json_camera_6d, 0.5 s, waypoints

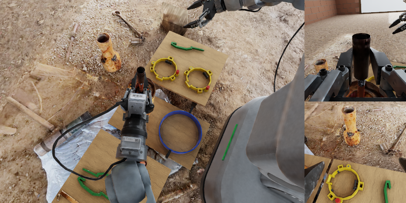R 135 -339 697, -78 6 62, 23 -90 37, 101. L -35 -79 516, 6 -90 43, 100 9 4, 23. Camera 917, 0 -37 -93
{"right": {"position": [0.135, -0.339, 0.697], "rotation": [-0.579, -0.432, -0.691, 0.229, -0.900, 0.371], "gripper": 0.101}, "left": {"position": [-0.035, -0.079, 0.516], "rotation": [0.072, -0.424, -0.903, 0.995, 0.089, 0.038], "gripper": 0.023}}

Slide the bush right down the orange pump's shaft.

{"right": {"position": [0.135, -0.339, 0.697], "rotation": [-0.579, -0.432, -0.691, 0.229, -0.900, 0.371], "gripper": 0.101}, "left": {"position": [-0.037, -0.064, 0.559], "rotation": [0.072, -0.423, -0.903, 0.995, 0.090, 0.037], "gripper": 0.000}}
